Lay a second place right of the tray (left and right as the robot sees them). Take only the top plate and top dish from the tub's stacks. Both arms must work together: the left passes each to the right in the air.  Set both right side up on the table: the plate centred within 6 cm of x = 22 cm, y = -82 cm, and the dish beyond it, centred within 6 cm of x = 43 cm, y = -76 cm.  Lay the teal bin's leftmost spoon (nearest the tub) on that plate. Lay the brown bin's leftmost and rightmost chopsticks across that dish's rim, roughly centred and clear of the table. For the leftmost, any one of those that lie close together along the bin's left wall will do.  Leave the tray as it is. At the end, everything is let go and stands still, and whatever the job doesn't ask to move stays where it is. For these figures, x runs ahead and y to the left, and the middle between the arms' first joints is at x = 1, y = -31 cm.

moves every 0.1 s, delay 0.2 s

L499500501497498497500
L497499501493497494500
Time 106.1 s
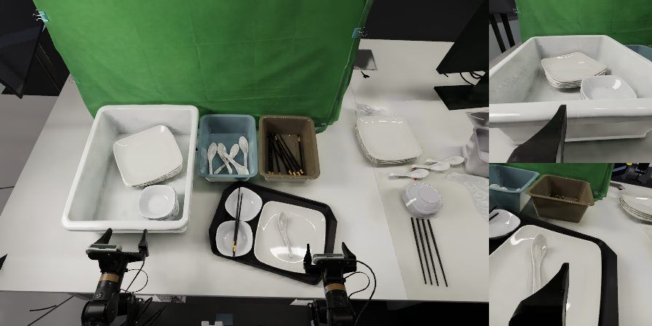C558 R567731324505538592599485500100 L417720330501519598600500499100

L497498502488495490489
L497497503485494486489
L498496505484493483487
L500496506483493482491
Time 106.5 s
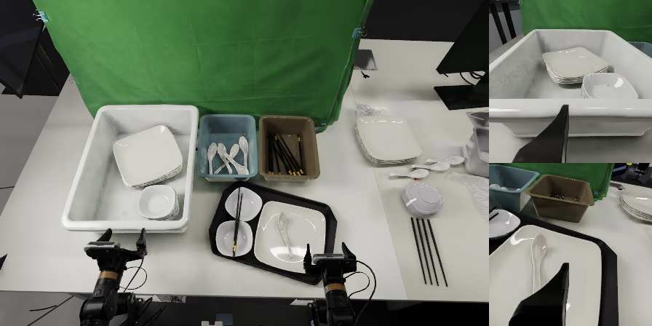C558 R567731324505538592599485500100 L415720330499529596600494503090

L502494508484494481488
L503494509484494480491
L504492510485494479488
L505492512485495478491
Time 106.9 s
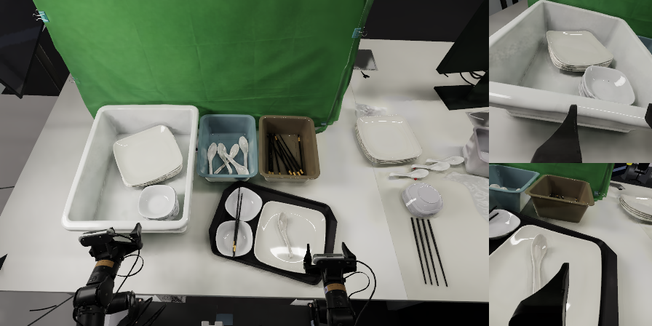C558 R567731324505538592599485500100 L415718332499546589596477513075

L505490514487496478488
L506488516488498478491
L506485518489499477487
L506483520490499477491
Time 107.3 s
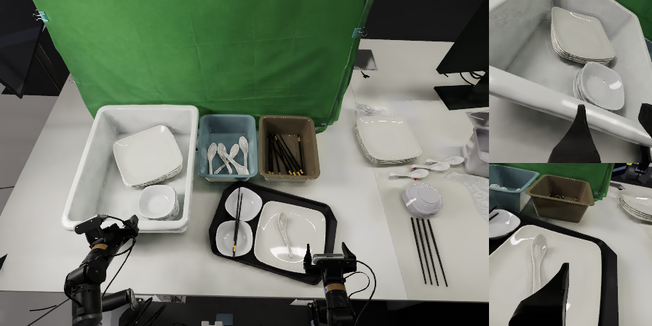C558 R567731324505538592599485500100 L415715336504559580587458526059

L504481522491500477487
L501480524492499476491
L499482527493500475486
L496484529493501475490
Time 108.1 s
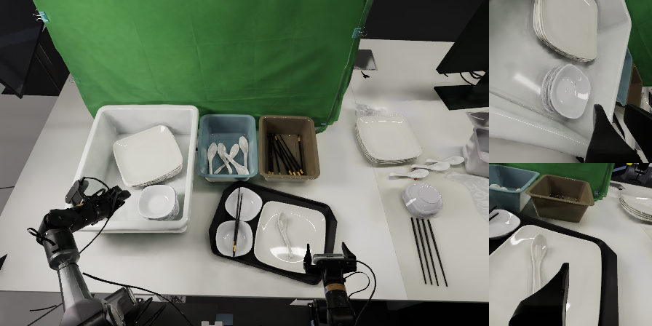C558 R567731324505538592599485500100 L413708353535567565560430540024

L504529514491513495493
L505529513491513496500
L506529507491514500500
L506527501491515504500
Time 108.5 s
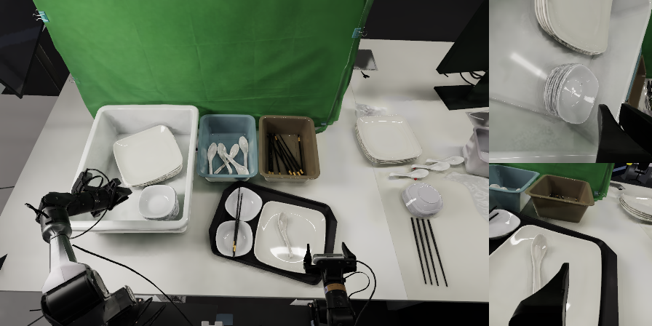C558 R567731324505538592599485500100 L412718359546571553559431542018

L506523498492515505500
L504520495493514505500
L503517494494513505500
L503514494494512505500
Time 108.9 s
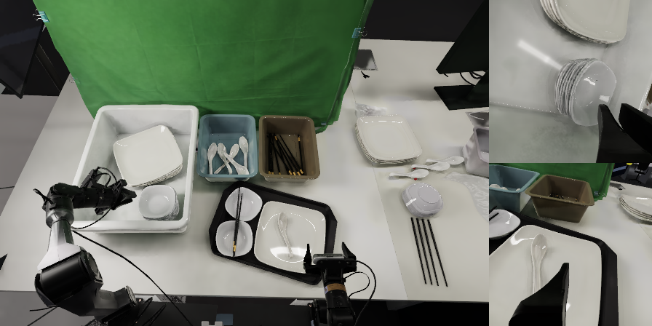C558 R567731324505538592599485500100 L413726359549577541567437539018

L503512495495511505500
L503509496496509503500
L503509496496508503500
L503509495496508503500
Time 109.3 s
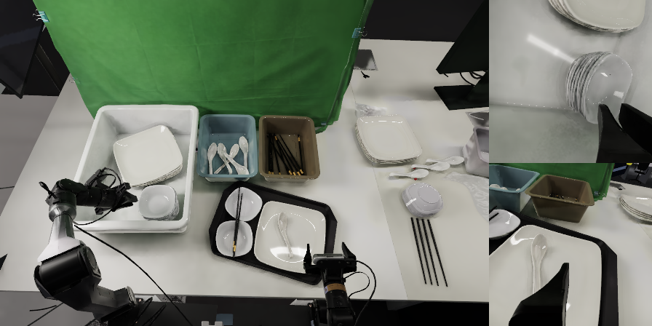C558 R567731324505538592599485500100 L413729358547582532575443535018

L503510495496509503500
L502508496496508502500
L503505497497506501500
L503503498498504500500
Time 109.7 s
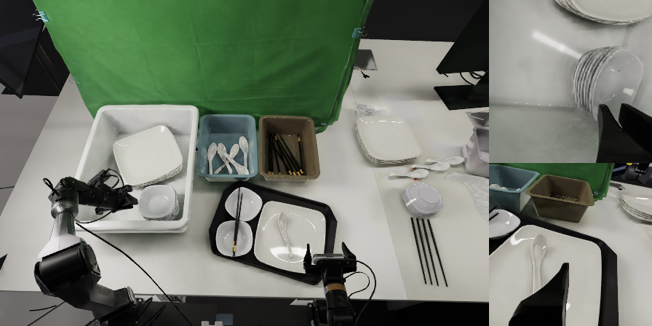C558 R567731324505538592599485500100 L413732357546585527579447532018

L504502499498503500500
L503502499499503499500
L503501499499503499500
L503501499
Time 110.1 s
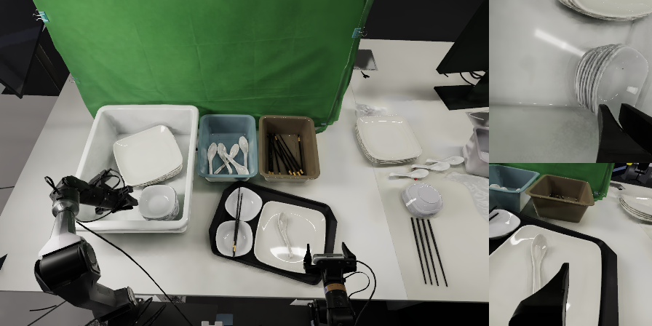C558 R567731324505538592599485500100 L413732357545585525580448531018

L502500499
hold
hold
hold
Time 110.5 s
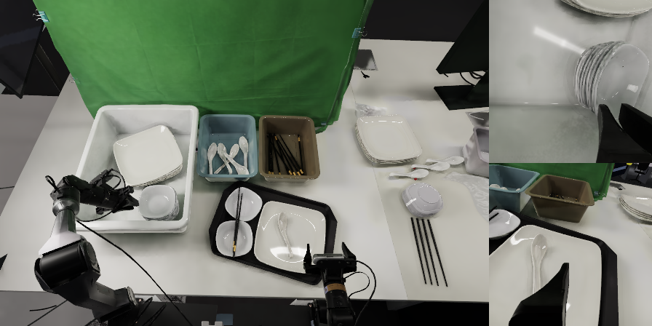C558 R567731324505538592599485500100 L413733356546585524580448530017

hold
L500505502499503502500
L499511504498505503500
L499514504498507504500
L498514504498506504500
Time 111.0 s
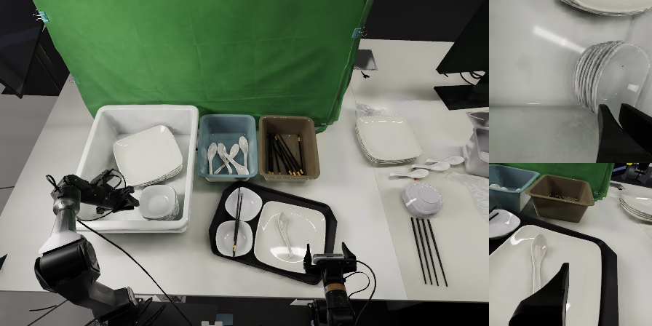C558 R567731324505538592599485500100 L414734357546586522581449528017

L497512505500505505500
L497510505500503504500
L498509505501502503500
L498507505
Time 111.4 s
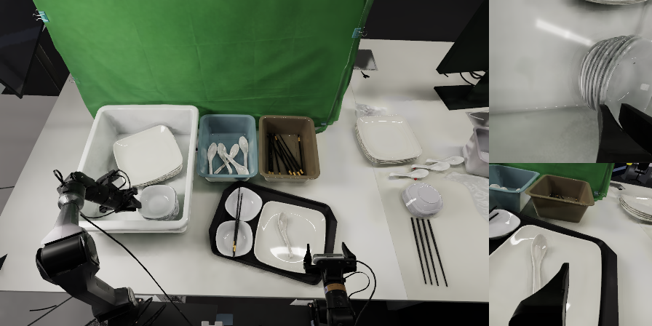C558 R567731324505538592599485500100 L415738357546588515585452524017

L499507505
L500508504
L500507503
L499505502
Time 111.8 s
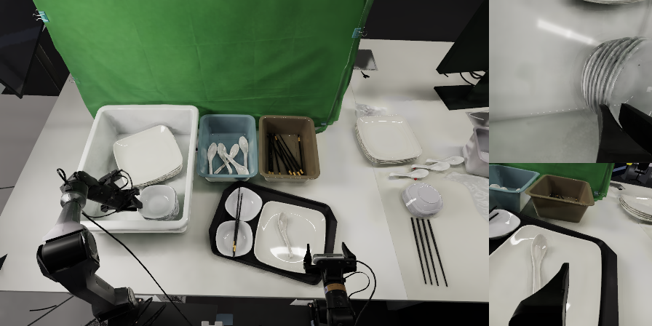C558 R567731324505538592599485500100 L415740358545588515585453522017

L499504501
L499503501
L499503501
L499503501
L499502501
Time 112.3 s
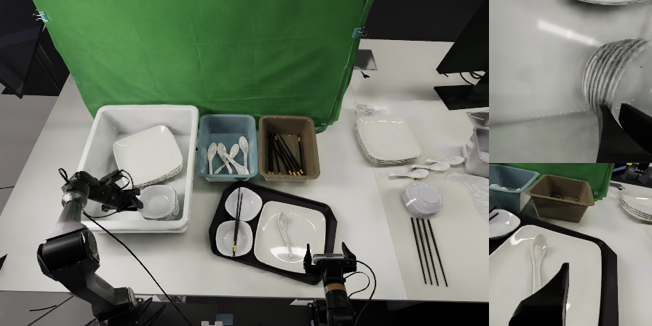C558 R567731324505538592599485500100 L415740358544588515586453522017

hold
hold
L500500500500499500483
L501500500500500500483
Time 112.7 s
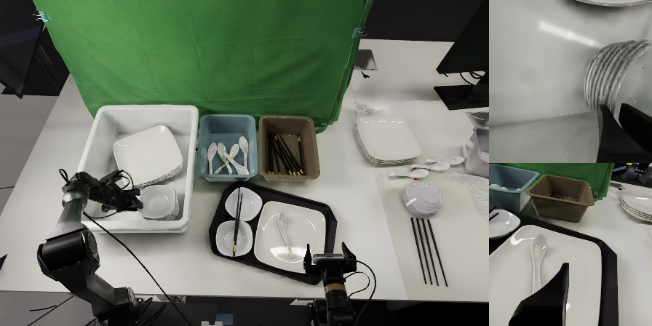C558 R567731324505538592599485500100 L414741358544589516586454522017

hold
hold
hold
hold
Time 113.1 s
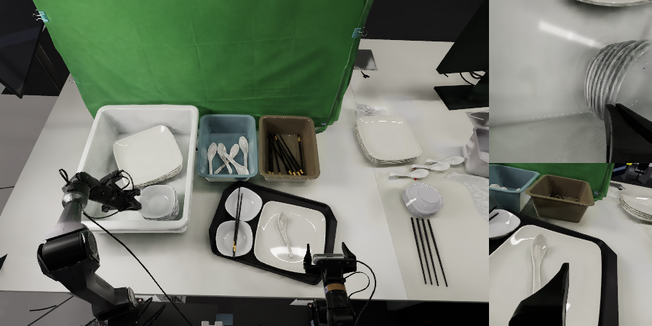C558 R567731324505538592599485500100 L415741358544589516586454522004

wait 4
R496494501498500504495 L501497500500497499498
R493487503495500509495 L501494501501495498498
R487477507491500515490 L503487503502491495498
R483471510489500518492 L503480504503488494498
R478469514487500521489 L504470506504483491498
R476471516486500521492 L504464507505480489498
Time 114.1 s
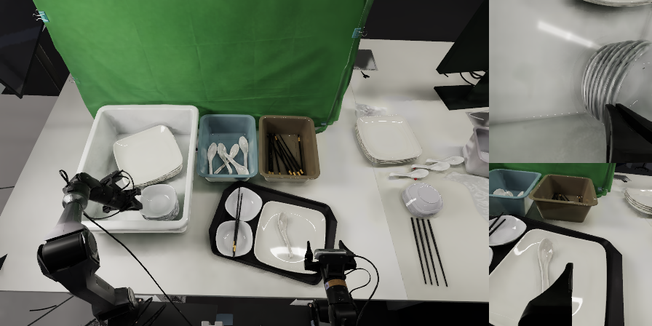C558 R564725326500545589600498501089 L416739359546587519583451527004

R473473519485500521489 L505460506505479487498
R472475522484501521492 L507459504505480486498
R470478524484502520488 L517462506503484488498
R469480525484502519492 L526466509501488490498
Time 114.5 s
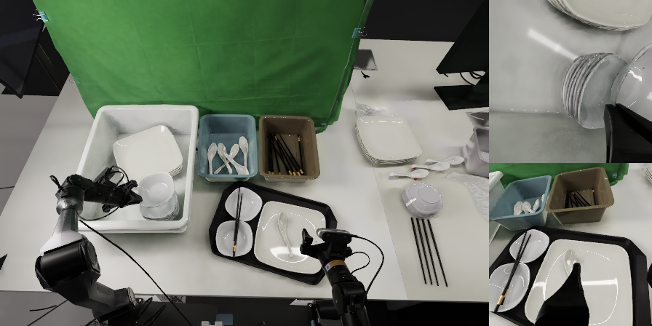C558 R556716332487557581598522500074 L417729361549580534569441542004

R478487518488502513500 L522476507500493494498
R481491517489501510492 L527480510500497498498
R479493517489501510492 L532482512501500501498
R475492519488501511500 L537483514501501502498
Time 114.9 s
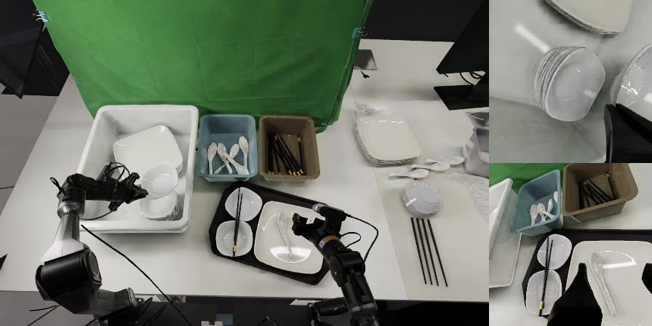C558 R548711339478565572592538494062 L425723363552577536559437550004

R481494514491501508500 L524486511501501503498
R480495514491501508491 L524486509502500503498
R477496516490501509491 L529486509502501502498
R473496520488501510500 L536485510502501502498
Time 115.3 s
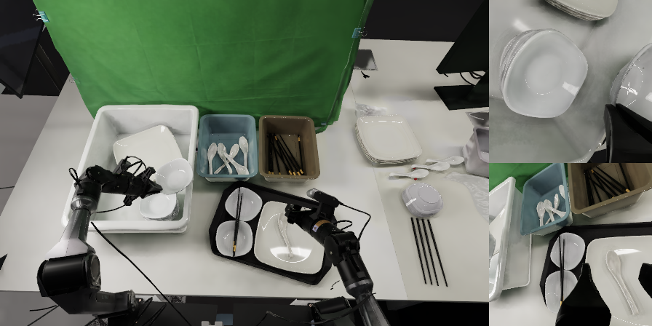C558 R541709344472570565588546488054 L436720365552579534561438549004

R480497514491501508500 L526486508503500502498
R478498514490501508492 L526488507502500502498
R474500516489501508492 L530489507
R469500520487501509500 L537488507502501501498
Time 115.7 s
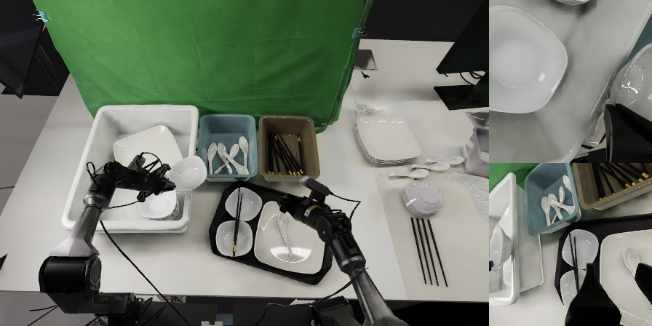C558 R534709350466575557583553481046 L448717366551579533564439548004

R477500514491501507500 L526490507
R476502513490501507491 L526495506502501502498
R472504515488501508491 L530499506501501503498
R468505517487501508500 L534501506500502504498
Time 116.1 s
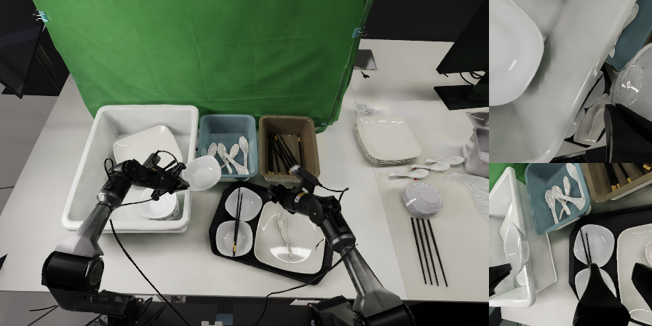C558 R526710355460577549578557474039 L459716366551580531565440547004

R475504512490501506500 L525499506501501503498
R480504509492500505495 L520501506501500503498
R483503508493500504495 L517502507501500504498
R483503508493500504500 L516503507501501504498
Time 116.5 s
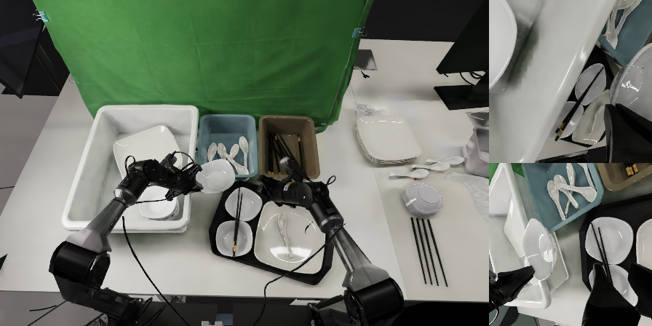C558 R517712360455579540573559467032 L469718365549583526569445546003

R485503506494500503500 L513502507502500503498
R488502505495500503500 L510500506502500502498
R492501503496500502500 L506498507503500501498
R495500502 L505497507503500501498
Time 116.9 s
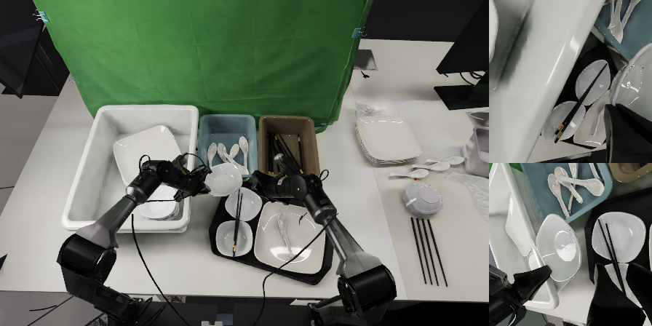C558 R513713362452580536571559463030 L474722365546586524572448546003

R497500501 L505496507503500501498
R497500500 L506496507503500502498
R498499500 L507497507503500502498
R498499500 L506497506503500501498
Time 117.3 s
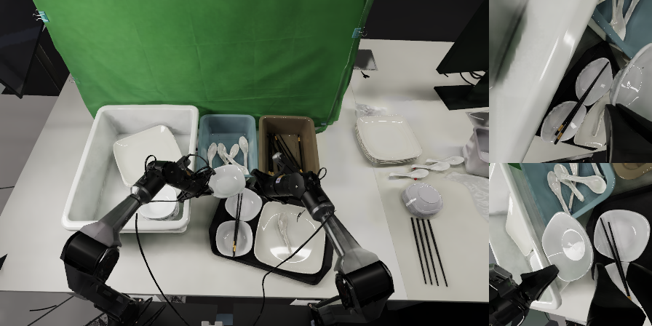C558 R512713362451580535571559462030 L477723365545586523574450546003

L503496506
L501494507503499500498
L500493507503499500498
L499493507503499500498
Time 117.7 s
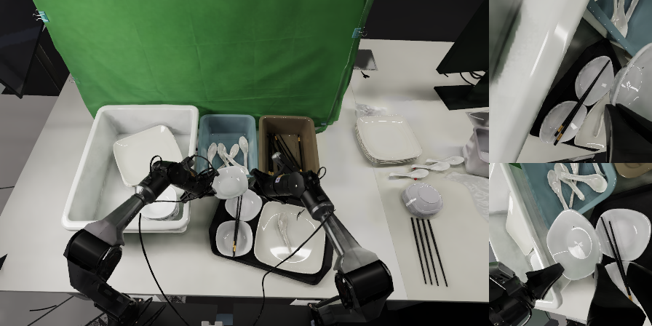C558 R512713362451580534571559461030 L478724365544587522574451545003

L499493507503499500498
L499493507503499500498
L499495506
L499497504
